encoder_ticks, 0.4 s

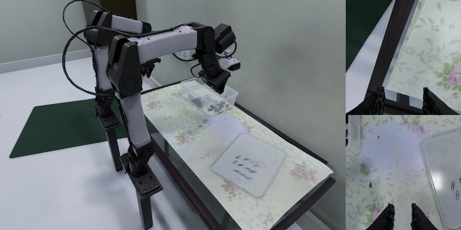R joints 2 84 87 -65 1 1, 350 -190 246, 47 0 -88, 0 -100 0, 17. L joints 20 94 76 -71 0 -1, 273 299 126, 0 0 -100, 34 -94 0, 36. Camera -153 -679 631, 42 69 -59, 85 -52 0
2070,3009,3037,1314,2059,2060,17,2272,3123,2913,1235,2048,2038,36

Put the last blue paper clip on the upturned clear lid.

done
